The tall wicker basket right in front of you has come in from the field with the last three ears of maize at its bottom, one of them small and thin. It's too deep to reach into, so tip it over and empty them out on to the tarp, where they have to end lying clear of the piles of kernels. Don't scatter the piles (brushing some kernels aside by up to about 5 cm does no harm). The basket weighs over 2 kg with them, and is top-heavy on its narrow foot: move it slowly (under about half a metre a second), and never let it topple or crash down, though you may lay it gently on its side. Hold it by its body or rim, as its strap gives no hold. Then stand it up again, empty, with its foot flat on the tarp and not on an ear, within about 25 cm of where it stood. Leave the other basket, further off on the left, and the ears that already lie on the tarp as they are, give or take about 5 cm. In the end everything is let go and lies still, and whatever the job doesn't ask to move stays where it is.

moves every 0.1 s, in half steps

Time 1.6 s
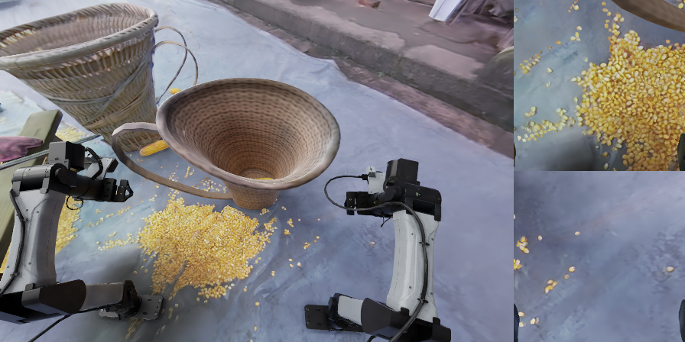C551 R588650339503589545600500493098 L390650350503589545600499496098

R508500504500502500487 L510492499504498499487
R513500506502506499487 L523482499507496496487
R526498514502510499493 L544464494514492491493
R540496518504516501500 L558446489521486487500
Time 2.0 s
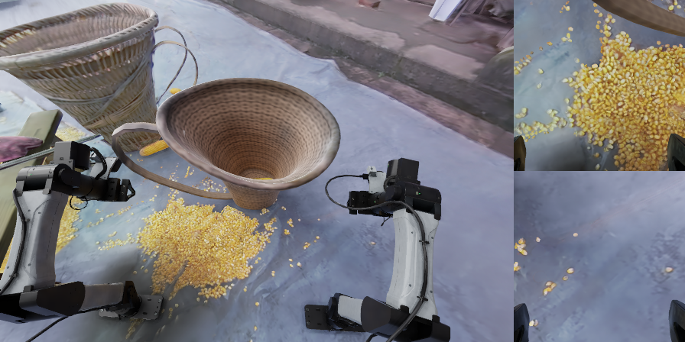C551 R590650340504589545600500491086 L395649350506589546600496496086

R543494521504518501500 L559434487525482485500
R557488525508524499500 L556426485527478480500
R573482528512530498500 L556424485528478476500
R573478528514532497500 L551432487526478477500
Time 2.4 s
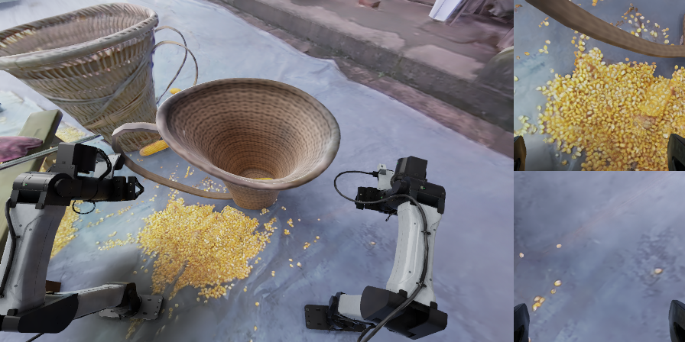C551 R598652343508589544598501481086 L405642348510584554599488500086

R578476525514532497500 L548434486523478475500
R583476521514532497500 L546434485523478473500
R585476520513532496500 L542436486520480472500
R585478516513532496500 L541436484520480470500
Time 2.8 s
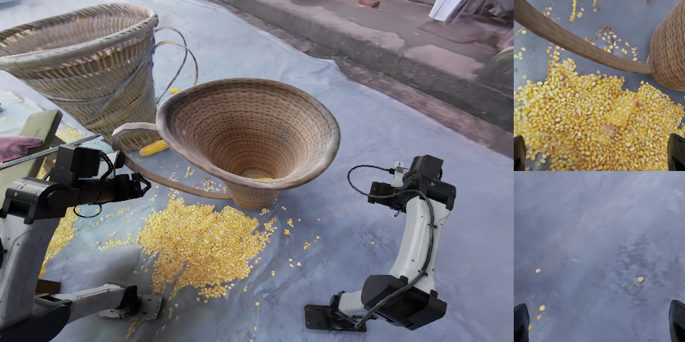C551 R612652347516587546593502464086 L415633345517576562596474505086

R589478512513534496500 L541438484519480468500
R590476510513534496500 L539440485517482469500
R590478506513534496500 L537442483514482468500
R594478502513534496500 L535442484514482466500
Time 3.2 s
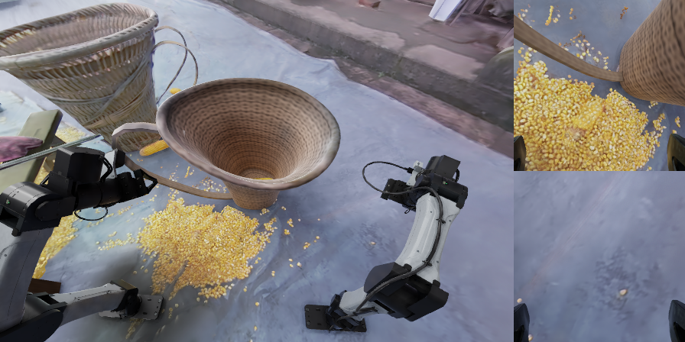C551 R626653348525585546586502449086 L423627342525570567591460508086

R594480498513534496500 L535442484513482464500
R595480493513532494500 L535444484511484465500
R594480490513532494500 L534444482509484465500
R595480487513532494500 L533446485509484463500
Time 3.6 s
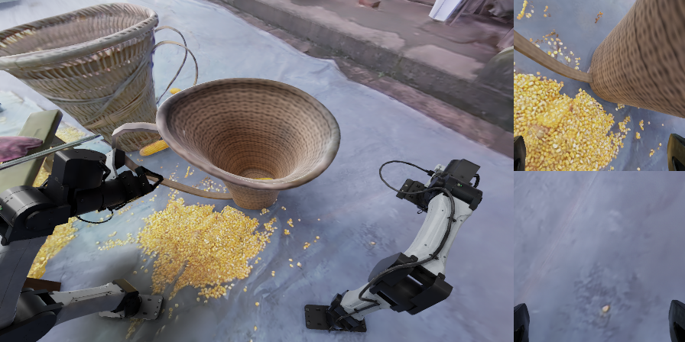C551 R641653347533583544577504436086 L431621340533564570583445510086

R569478492511524494500 L518456492508486472500
R568480488509524495500 L518460492506486473500
R575478483510526492500 L526456489505490471500
R594478477512530492500 L535452486504490467500
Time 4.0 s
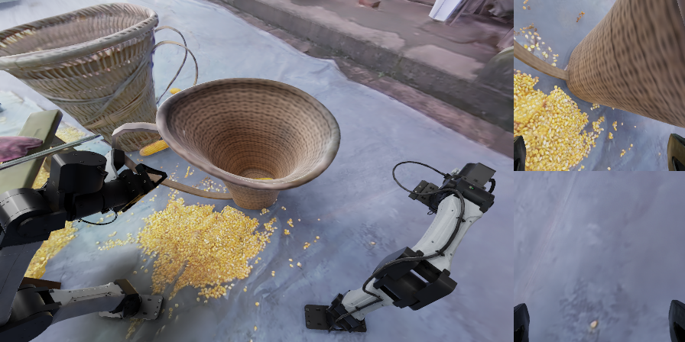C551 R652654345539582542568505427086 L436617338539559571575435512086

R571480480510524492500 L523460492504490475500
R571482478510524492500 L525464494502490474500
R574480475510526492500 L530464494501490472500
R588482466510530492500 L537460490500490468500
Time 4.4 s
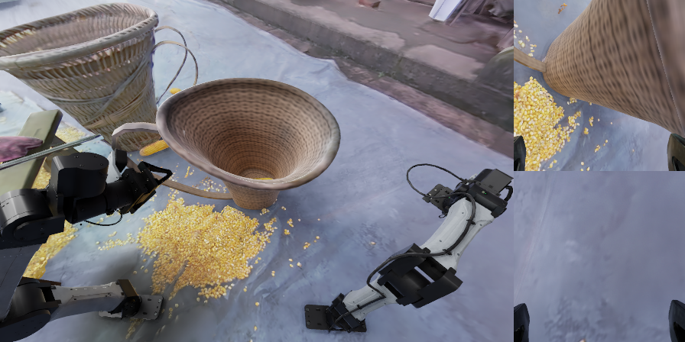C551 R663655341546580539559506419086 L442614336545554571566426514086

R573484471508524493500 L527466493500490475500
R570482468510524492500 L527466493499490473500
R575480464512526492500 L531464492499490471500
R585480457511528490500 L538460487496490470500
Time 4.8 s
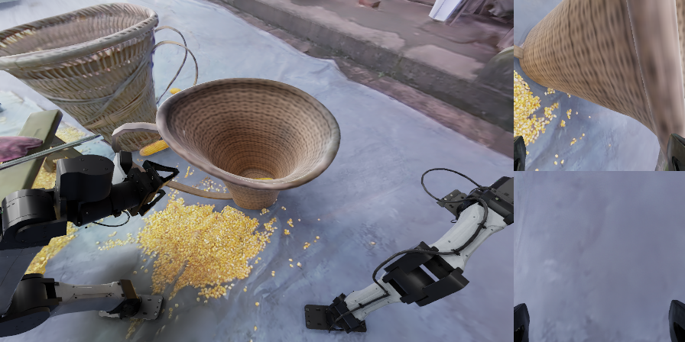C551 R674656335552578536549508413086 L449611334550551570557419517086

R571484461508524493500 L531466492497490473500
R569484460508524493500 L537466490494490470500
R572482457509526490500 L544466485494490468500
R573480452509526490500 L549464483493492466500
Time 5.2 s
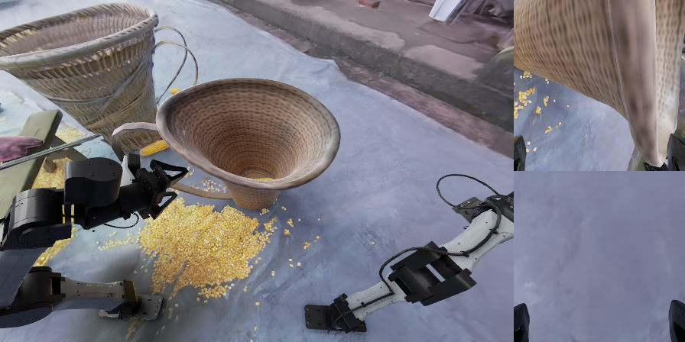C551 R684657328556576531538510408086 L457608331556547568546414522086

R560482459508522491500 L546468485492490469500
R547480470508518491500 L537470485493490473500
R537478477506514492500 L532472487494492475500
R532478481506512492500 L525474492494492477500
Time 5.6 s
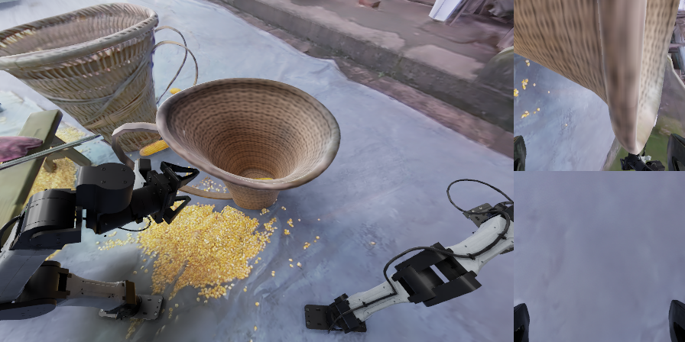C551 R690658323560575528531511406086 L465606328560544567536411527086

R532478481506510492500 L519474494496492480500
R528480484506510492500 L515476493499494484500
R525480485504508494500 L513476494499494485500
R523480488504508494500 L511478494500494487500
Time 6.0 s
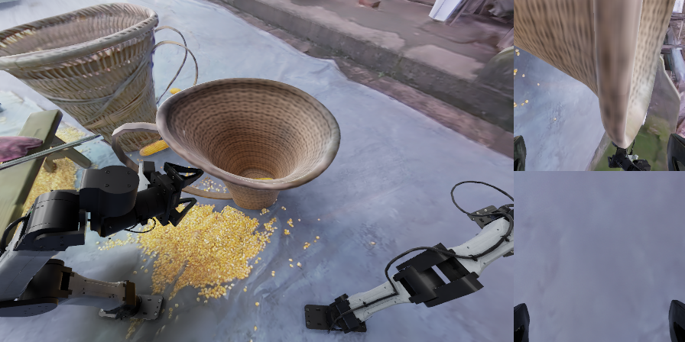C551 R693658321561574527529511405086 L468605326562542566530409530086

R523480488504508494500 L511480496500494487500
R521480487504508494500 L513480496500496487500
R520478489504508492500 L507480496501496489500
R516478492504506492500 L501484497502496493500
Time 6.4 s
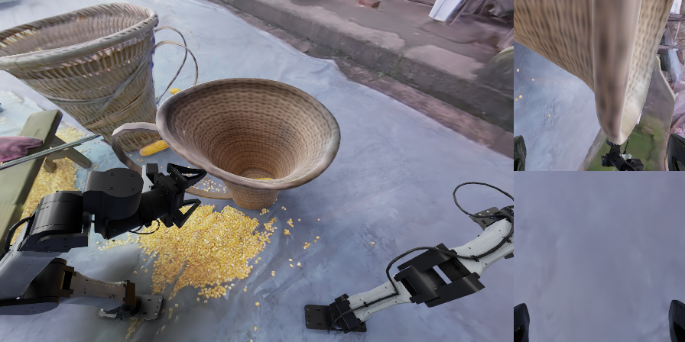C551 R694658320562574527527512404086 L471605325563541566527409531086

R515478493502506493500 L500484500502496493500
R513480494503504495500 L498482501502496493500
R513480494503504495500 L498482501503498495500
R513480494503504495500 L498482501503498495500
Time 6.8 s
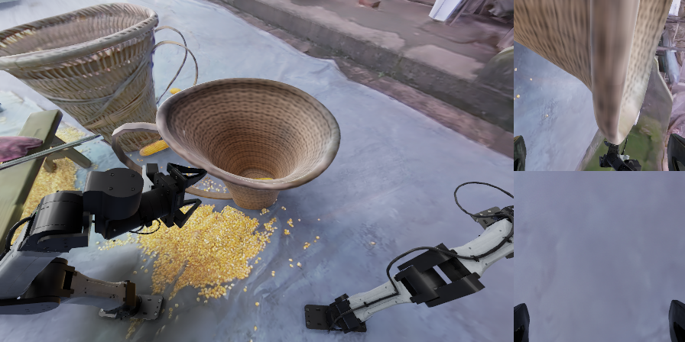C551 R695657320563573526527512404086 L471604325563540567525409532086

R511484494503504495500 L498486501
R508490497 L498492501
R504494499
R504494499
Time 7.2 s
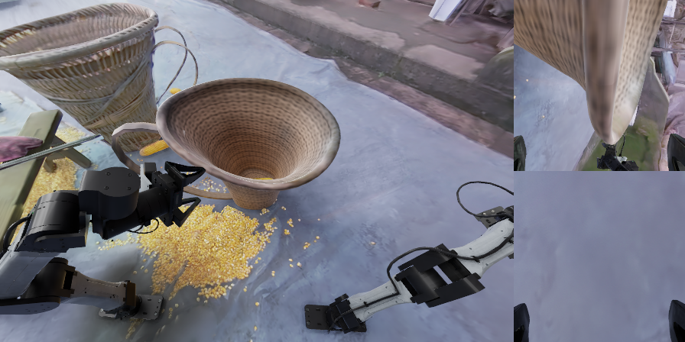C551 R695656320564572526525512404086 L470603326562539567524408531086

hold
hold
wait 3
L519512519496500501495
L538524538491500503495
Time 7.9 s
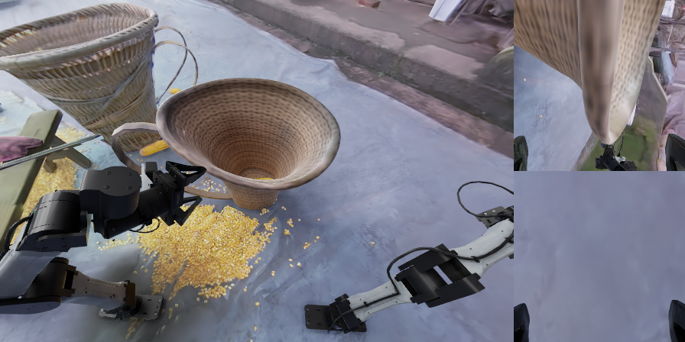C551 R696656319564572526525512404086 L472603327562539568524408531082

L537526534489500506500
L537530534487502506500
L529522530489502504500
L523522532489502504500
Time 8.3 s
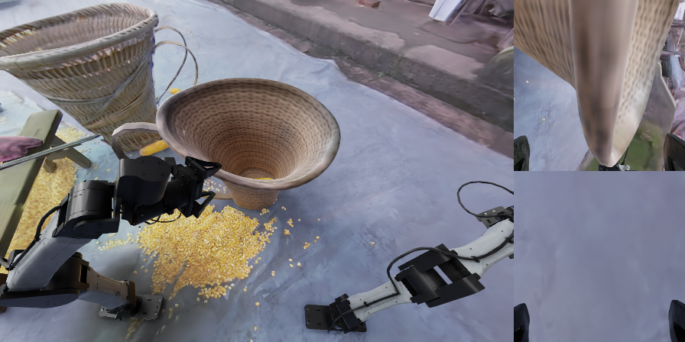C551 R696656319564572526525512404086 L479606333561543566526410535081

L519522525489502504500
L515522520491502503500
L513518519491502503500
L510514518492502503500
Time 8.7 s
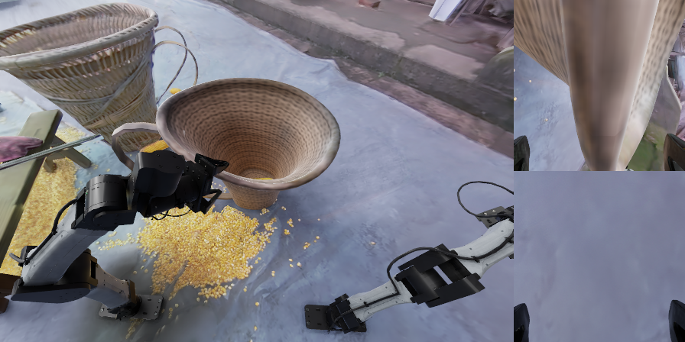C551 R696656319564572526525512404086 L482608336560546565527412538081

L510516518492502503500
L508518516492502503500
L502514512492500503500
L504512511492500503489
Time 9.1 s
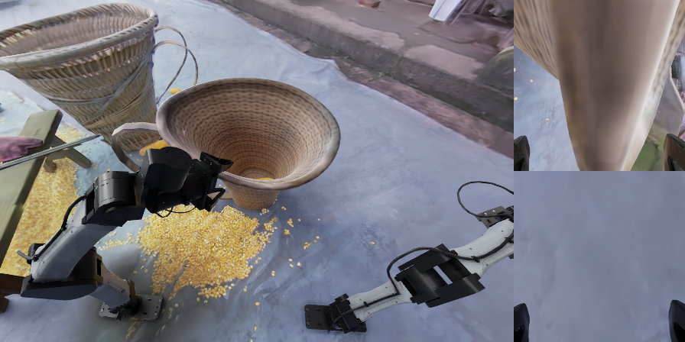C551 R696656319564572526525512404086 L484610337560548564528413540078

L504512513492500503489
L504514513494500502494
L500514513495500504460
L496512508495500504460
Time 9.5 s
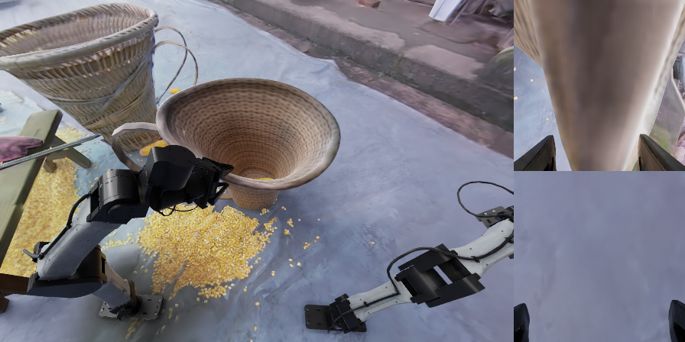C551 R696656319564572526525512404086 L485610338560549563528413541050

L496510508494500502460
L494510508496502501468
L496508508498502501474
L496508508499502503474
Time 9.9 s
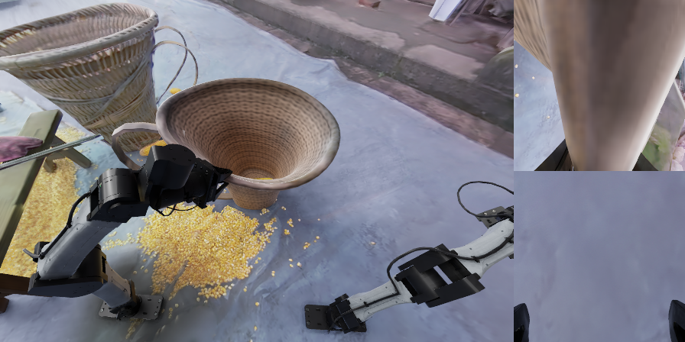C551 R696656319564572526525512404086 L485610338560550562527414543027

L496508508499500504474
L496508508
L498508507
L496506508
L498508507
L498506507
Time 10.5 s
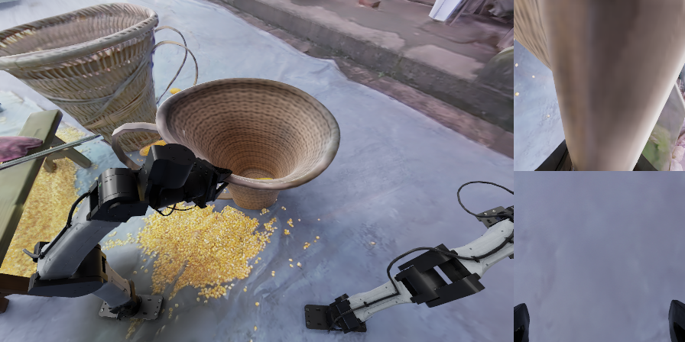C551 R696656319564572526525512404086 L485610338561550562527414543026

L498506507
L498506507
L498506507
L498506507
L503504495503500503490
L506504485503502501490
L515512463506506504490
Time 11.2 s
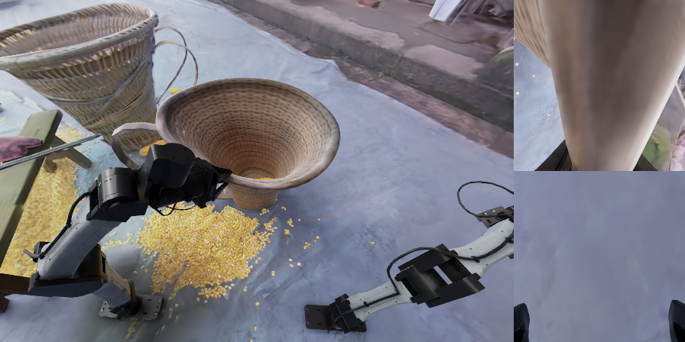C551 R696656319564572526525512404086 L485610338561550562527414543026

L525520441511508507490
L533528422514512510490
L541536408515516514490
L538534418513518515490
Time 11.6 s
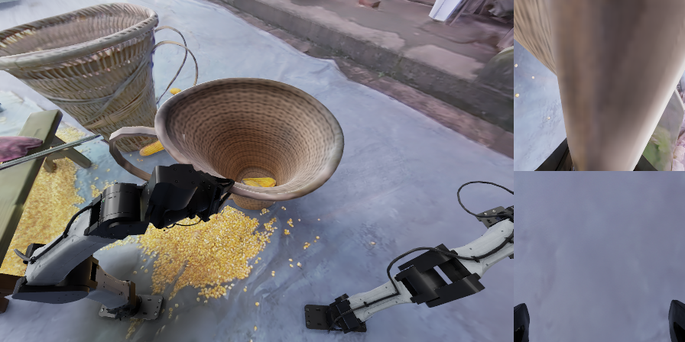C551 R696656319564572526525512404086 L488613331559547565528412538026

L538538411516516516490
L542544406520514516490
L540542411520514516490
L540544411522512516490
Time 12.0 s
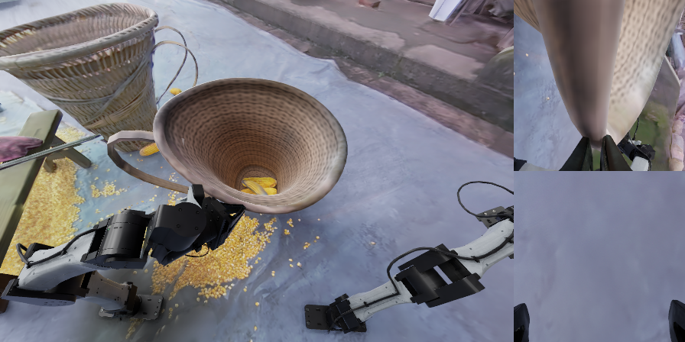C551 R696656319564572526525512404086 L495615316565542563531409528004

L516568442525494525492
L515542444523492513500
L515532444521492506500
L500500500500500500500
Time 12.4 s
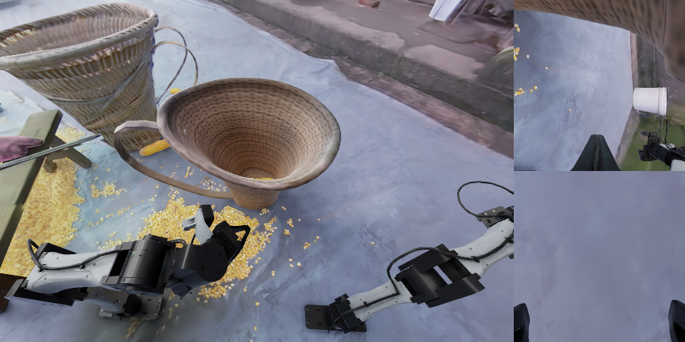C551 R696656319564572526525512404086 L498624308560542569541411519000

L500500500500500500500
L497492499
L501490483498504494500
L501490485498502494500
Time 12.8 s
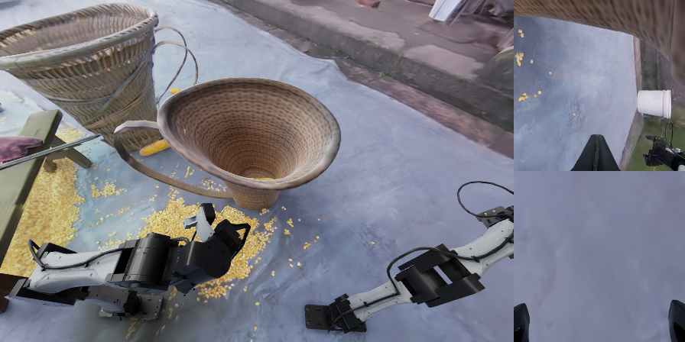C551 R696656319564572526525512404086 L498625311558543569543412519000

R491490505502500499494 L494490483501504496540
R482478510504502499494 L486492484503504495540
R463460521505502496500 L472494484505506496540
R446438527507504496500 L456496483508506499540
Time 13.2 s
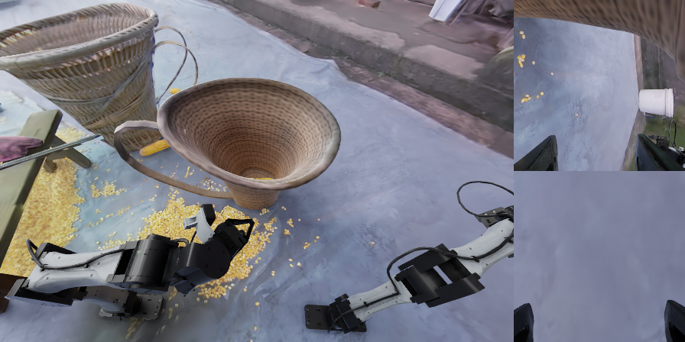C551 R694656320563573525524513404081 L497627311558542569544412517057

R429418534510504492500 L446490482510506499532
R443418525511504488500 L458486482509506495513
R443414519513504487500 L458494482509506497500
R437420519511506490500 L454504482511506501500
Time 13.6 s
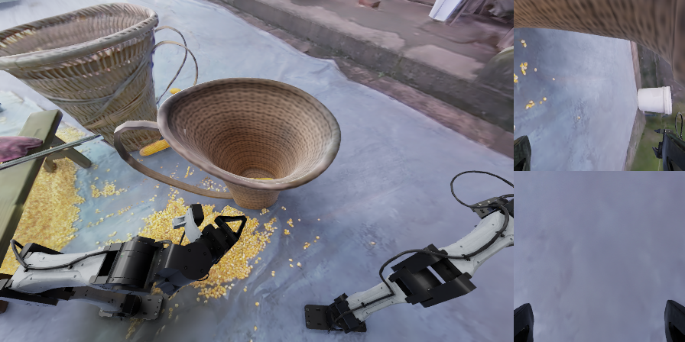C551 R687648325565571528524515404081 L491627310559540570545412511080

R425420527512504492500 L446508482513506502500
R437428521512504492500 L456498483510506499500
R436426517514504491500 L455502486510506499500
R429428515515504493500 L453510486513506500500
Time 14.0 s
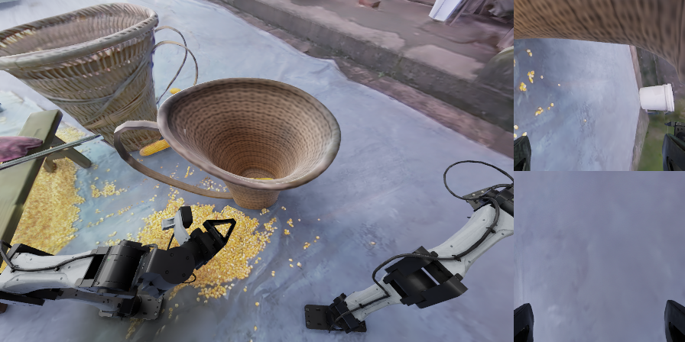C551 R679641329566568530524519405081 L484629310560537571547412505080

R417426524515502493500 L446520484513506502500
R434432516512502492500 L457510485511506501500
R432432512514504491500 L464506487508504499500
R427438510513504496500 L468510487508504499500
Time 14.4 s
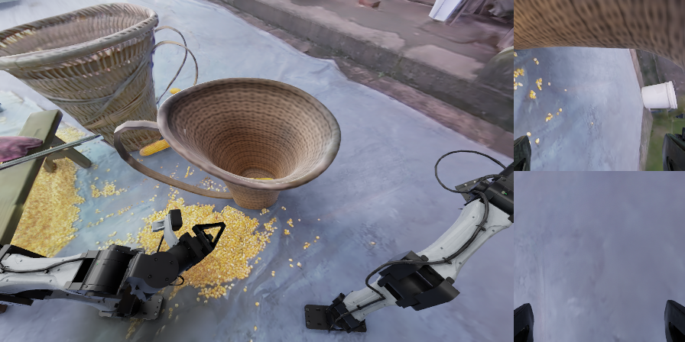C551 R669634333567566534524523406081 L478632310561534572549413500080

R415436516516502497500 L468516486508504499500
R434442510515502495500 L475510487506504498500
R430442506515502495500 L479504488506504498500
R422446507516500497500 L484504489
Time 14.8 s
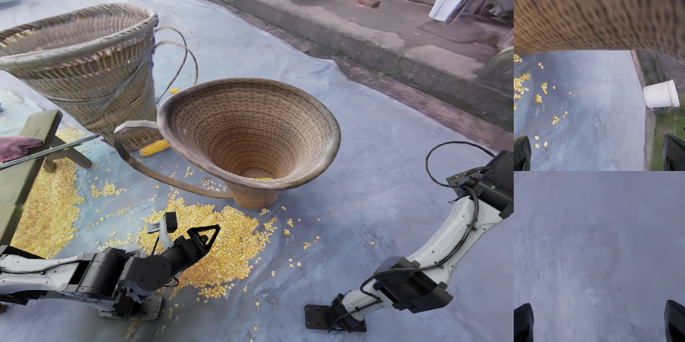C551 R659628337567564538526528407081 L475634310561533572551414496080

R410442513518498496500 L485506486
R430448505515500495500 L487502487
R428450499516500497500 L491498486
R424456500515500499500 L494498487500502494500
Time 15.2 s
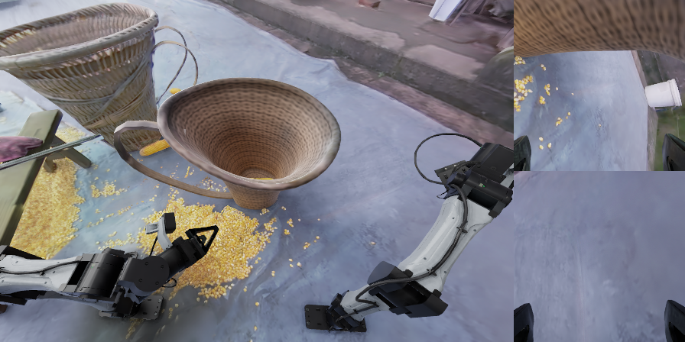C551 R649622340566561543528533410081 L474634310561532573551414495080

R409454505517496501500 L494498487500502494500
R430456500515498499500 L494498487
R429456494517498501500 L494496487500504494500
R423460496517496501500 L495496491
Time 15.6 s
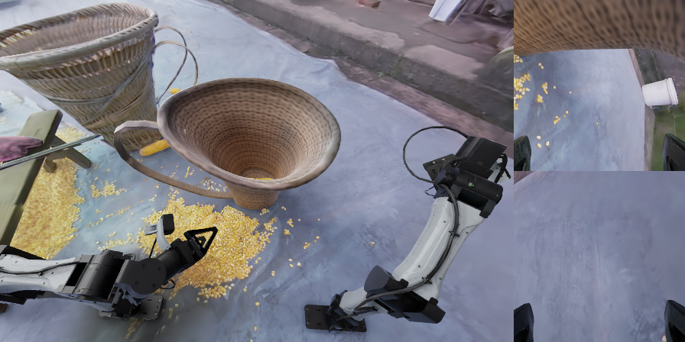C551 R637618343564559550531539414081 L473634309562531572550413494080

R407462500518494502500 L496498495
R430468492514496504500 L499502496
R432470491514496504500
R424472494515494506500
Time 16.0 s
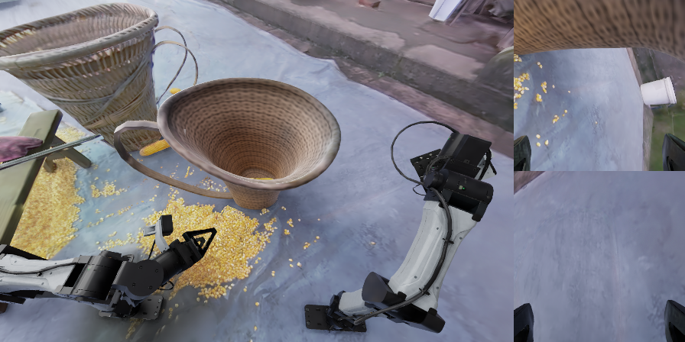C551 R626614345559557557535545418081 L473634308563531572550413494080

R408470497517490507500
R431470489515496506500
R432470485515494506500
R426474487515492508500
